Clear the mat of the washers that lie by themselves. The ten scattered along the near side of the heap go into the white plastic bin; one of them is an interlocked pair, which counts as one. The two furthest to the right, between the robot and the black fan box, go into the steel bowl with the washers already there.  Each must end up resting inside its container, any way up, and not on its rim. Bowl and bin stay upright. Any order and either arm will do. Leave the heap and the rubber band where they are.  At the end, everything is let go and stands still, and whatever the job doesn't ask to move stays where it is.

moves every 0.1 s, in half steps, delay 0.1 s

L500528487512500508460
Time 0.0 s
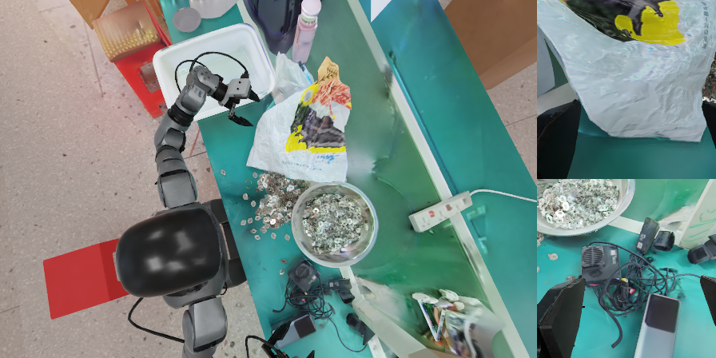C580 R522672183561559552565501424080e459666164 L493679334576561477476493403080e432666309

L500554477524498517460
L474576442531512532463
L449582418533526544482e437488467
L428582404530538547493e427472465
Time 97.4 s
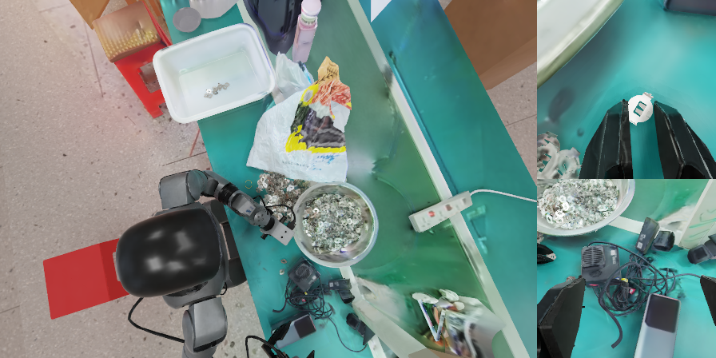C580 R522672183561559552565501424080e459666164 L517722241555572458441497419016e455689285

L419390501438514501490
L414406546447510506490
L423428583463502508490
L444446616483494507490
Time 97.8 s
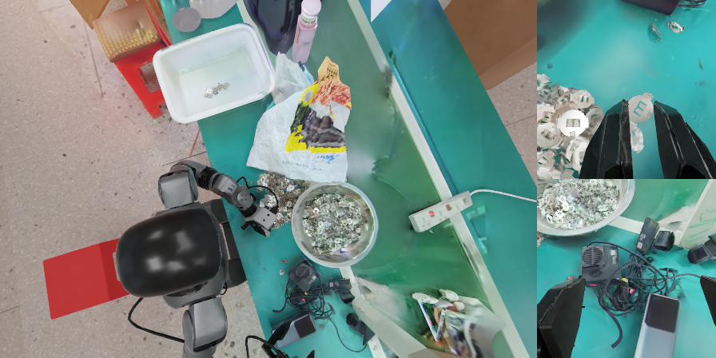C580 R522672183561559552565501424080e459666164 L499712247545563437440469426016e439685293

L460452630497490503490
L473454639509488499490
L478456645517486500490
L483462653521480501490
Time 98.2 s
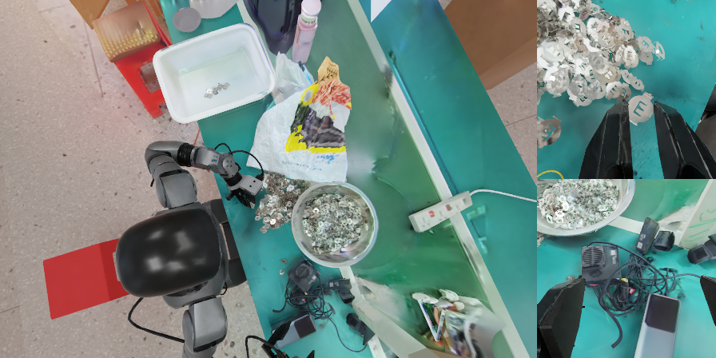C580 R522672183561559552565501424080e459666164 L488707270543567439448463423016e425671302

L484464658523478502490
L485462660525474501490
L486460665530472500490
L485454667532470499490
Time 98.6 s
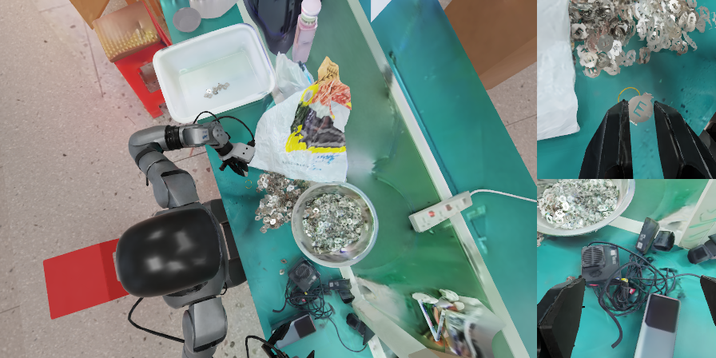C580 R522672183561559552565501424080e459666164 L483703296546576453462469413016e420660304

L483450666535470498490
L479444665536468496490
L475440663536468496490
L467440662537466496490
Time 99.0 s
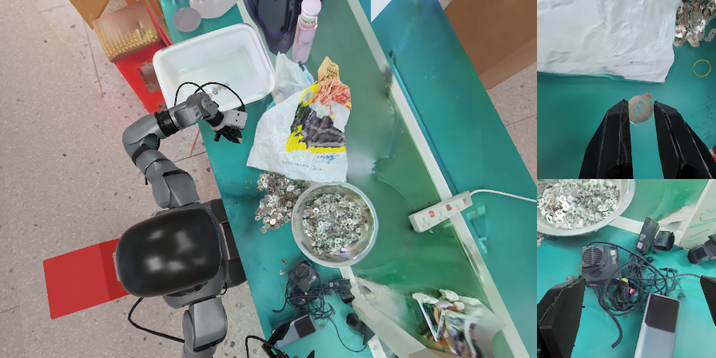C580 R522672183561559552565501424080e459666164 L478697323550583476480484403016e419655306

L461440662539464497490
L446454657538460501490
L434466655537458503490
L418504634533460510490
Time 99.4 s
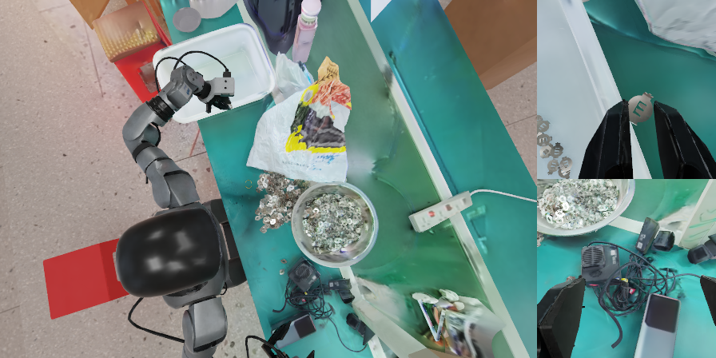C580 R522672183561559552565501424080e459666164 L469691349550587504503503400016e421652308

L408536616530462517490
L403572580522468523490
L399592557517472525490
L413590535513480524490
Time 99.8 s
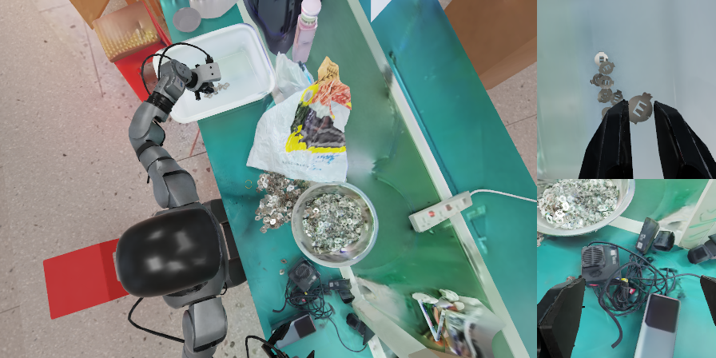C580 R522672183561559552565501424080e459666164 L453701367537589526525518405016e423654309

L425580524511484523490
L445554516510490519490
L459536513510494514490
L477514511508498507523
